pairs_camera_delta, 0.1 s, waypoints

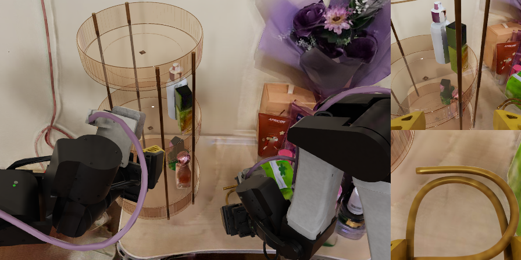R 110 170 864, -19 -5 98, 96 -19 18, 69. L -90 28 638, 35 -42 84, 93 27 -25, 47. Camera 806, 0 -72 -69

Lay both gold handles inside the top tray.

R: position x=-17 y=-48 z=-44 rotation rx=+0.2 ry=+0.0 rz=+0.0 grip=-7 | L: position x=+1 y=-5 z=-4 rotation rx=+0.8 ry=+0.6 rz=-0.2 grip=+1
